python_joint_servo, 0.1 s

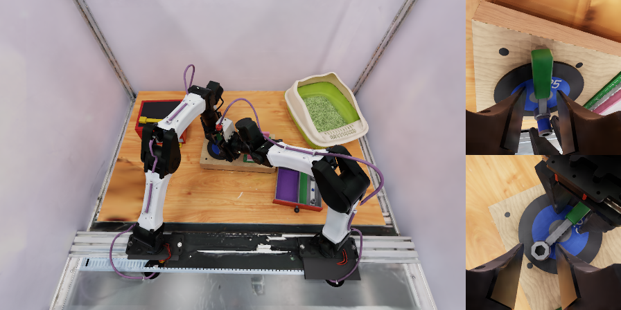R joints 42 107 68 7 -16 -10, 347 70 102, 41 75 -53, 87 -48 -1, 38. L joints -22 133 122 -70 7 -39, 412 91 81, 8 -17 -98, 28 -94 19, 39. Camera -115 11 854, 50 2 -86, 2 -100 -2
right.servo_j([0.741, 1.876, 1.184, 0.120, -0.273, -0.174])
right.gripper.move(0.038)
left.servo_j([-0.387, 2.329, 2.134, -1.224, 0.123, -0.680])
left.gripper.move(0.039)

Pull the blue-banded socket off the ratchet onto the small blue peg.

right.gripper.move(0.034)
left.gripper.move(0.035)
